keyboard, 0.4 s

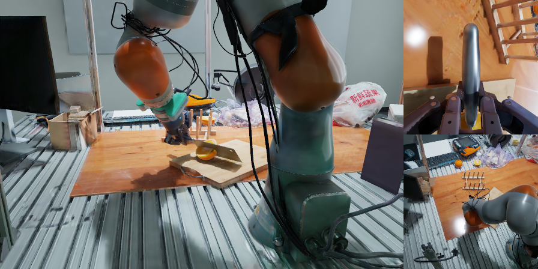R -57 338 1046, 27 75 60, 48 -65 59, 21. Camera 407, 0 29 96, 100 0 0

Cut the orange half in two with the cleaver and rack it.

> d9 r27 w11 k9 j7 x21
